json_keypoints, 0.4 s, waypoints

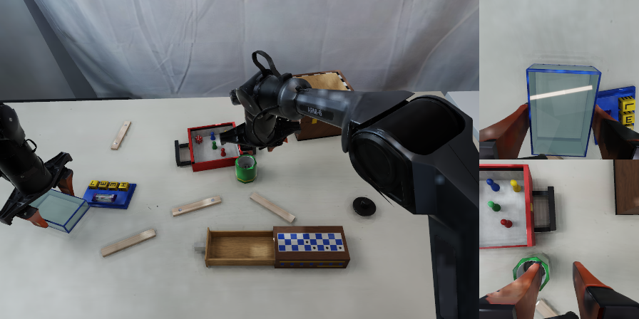R 430 -82 86, 37 -4 -93, 8 -99 7, 31. L 303 346 60, -2 -1 -100, 94 -35 -1, 68. Camera -75 -37 592, 68 0 -73, -3 -100 -3
{"right": {"points": [386.0, -77.5, 197.1, 428.4, -56.9, 83.8, 432.5, -107.6, 87.6]}, "left": {"points": [305.2, 347.1, 179.6, 344.2, 330.8, 59.0, 261.8, 361.4, 60.2]}}

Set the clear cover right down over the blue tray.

{"right": {"points": [362.3, -128.1, 196.0, 397.1, -106.8, 80.1, 402.0, -158.5, 83.8]}, "left": {"points": [340.1, 297.9, 179.7, 361.1, 291.5, 59.4, 315.7, 302.5, 60.0]}}
